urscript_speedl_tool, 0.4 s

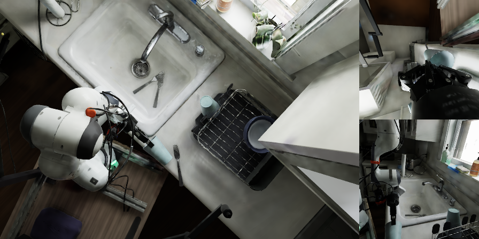R -131 1355 -63, 69 24 -68, -17 97 17, 3. Camera 1629, 0 100 4, 100 0 0

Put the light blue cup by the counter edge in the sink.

speedl(in_tool([-0.083, -0.081, -0.155, -0.15, -0.41, -0.77]), a=5)
rq_move(255)
